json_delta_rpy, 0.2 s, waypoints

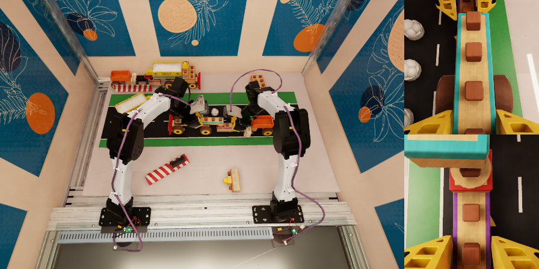R 399 -157 52, -2 51 -86, 100 1 -2, 31. L 394 -1 102, -3 -68 -73, -100 3 1, 31. Camera -166 -1 943, 50 -1 -87, -1 -100 0

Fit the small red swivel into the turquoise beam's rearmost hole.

{"right": {"position": {"x": 0.6, "y": -0.4, "z": 1.6}, "rotation": {"roll": -0.7, "pitch": -0.2, "yaw": 0.0}, "grip": 0.00}, "left": {"position": {"x": 4.1, "y": -6.6, "z": -7.5}, "rotation": {"roll": 0.0, "pitch": -0.4, "yaw": 2.0}, "grip": 0.01}}
